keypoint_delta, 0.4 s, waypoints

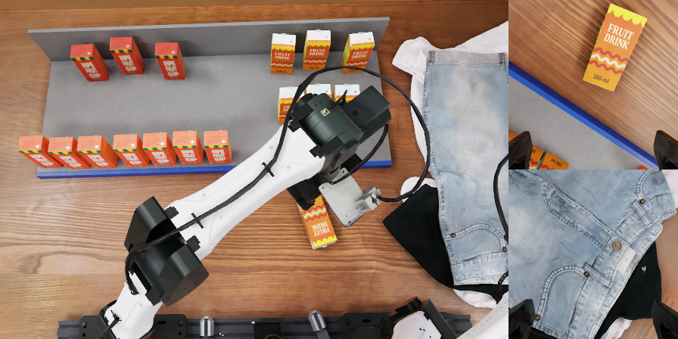R 450 697 89, 48 83 29, 52 -1 -85, 68. L 103 731 212, 11 99 -1, -79 8 -61, 76. Camera 901, -2 95 31, 100 2 0

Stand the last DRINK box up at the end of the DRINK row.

R502496501500497504504497496 L530584436442490561482508504
